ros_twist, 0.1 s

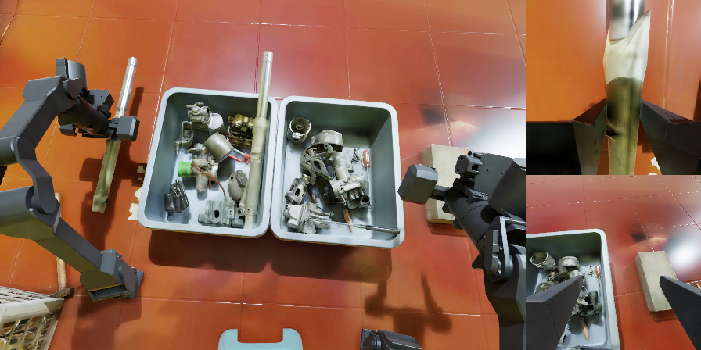R 349 -302 278, 74 1 -67, 1 -100 0, 85. L 354 467 63, 12 1 -99, 13 -99 1, 28. Camera 101 -10 784, 31 7 -95, 23 -97 1

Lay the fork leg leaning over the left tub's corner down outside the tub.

right_twist: {linear: {x: 0.000, y: 0.000, z: 0.000}, angular: {x: 0.00, y: 0.00, z: 0.00}}
right_gripper: {position: 0.085}
left_twist: {linear: {x: -0.007, y: -0.001, z: -0.113}, angular: {x: 0.00, y: 0.00, z: 0.00}}
left_gripper: {position: 0.000}
